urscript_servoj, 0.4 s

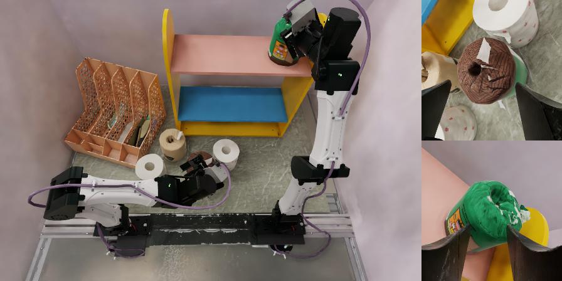R joints 2 104 150 -55 -13 -39, 444 -279 536, 96 24 -14, 28 -75 60, 47. L joints -83 78 50 -15 -46 2, 169 0 163, 78 -40 -48, -61 -60 -51, 85. Camera -175 -5 946, 52 -3 -86, -1 -100 3
servoj([0.0339, 1.8185, 2.6244, -0.9579, -0.2208, -0.6851]) # right
rq_move(123) # right
servoj([-1.4459, 1.3545, 0.8650, -0.2562, -0.8062, 0.0271]) # left
rq_move(14) # left

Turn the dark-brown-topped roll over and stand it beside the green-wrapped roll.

servoj([0.0495, 1.8765, 2.6948, -1.0023, -0.2094, -0.6720]) # right
rq_move(126) # right
